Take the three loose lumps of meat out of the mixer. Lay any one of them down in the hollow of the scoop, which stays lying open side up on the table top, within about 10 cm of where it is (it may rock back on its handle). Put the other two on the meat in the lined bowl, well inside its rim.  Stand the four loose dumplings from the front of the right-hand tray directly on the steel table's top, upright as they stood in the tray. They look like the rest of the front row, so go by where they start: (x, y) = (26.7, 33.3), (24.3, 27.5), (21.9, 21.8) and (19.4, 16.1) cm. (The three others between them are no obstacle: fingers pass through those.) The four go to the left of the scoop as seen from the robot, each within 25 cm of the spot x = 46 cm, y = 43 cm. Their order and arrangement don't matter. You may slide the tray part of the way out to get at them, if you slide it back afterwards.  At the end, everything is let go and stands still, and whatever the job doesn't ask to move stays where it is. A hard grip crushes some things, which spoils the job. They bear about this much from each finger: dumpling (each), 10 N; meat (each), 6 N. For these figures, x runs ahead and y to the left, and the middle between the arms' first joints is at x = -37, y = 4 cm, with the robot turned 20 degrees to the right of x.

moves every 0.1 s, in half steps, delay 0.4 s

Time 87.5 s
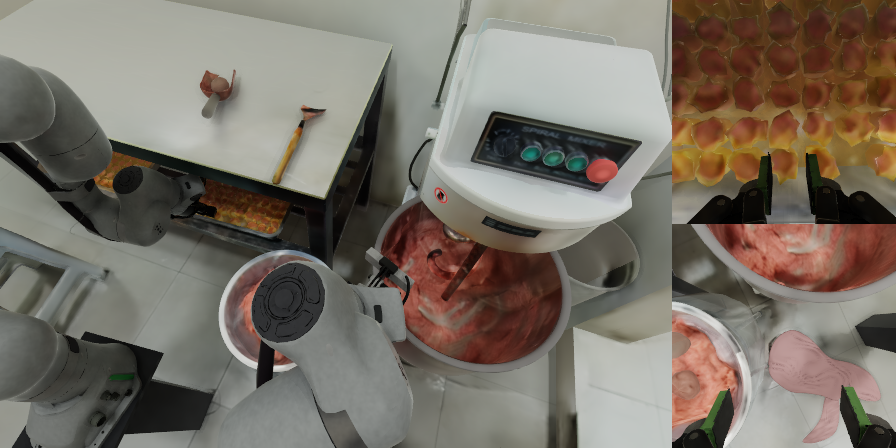C558 R511650286526595515573491432088e549565171 L397718394512592536596499471031e380563337

L496510502
L496510502
L494508501
L494508501
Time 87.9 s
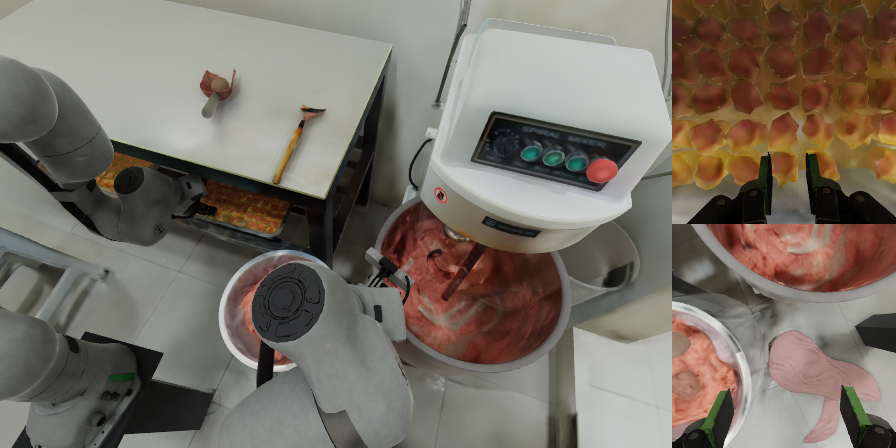C558 R511650286526595515573491432088e549565171 L397718395512592536596499471031e380564338

L494506501
L496506499
L493504500
L491502498
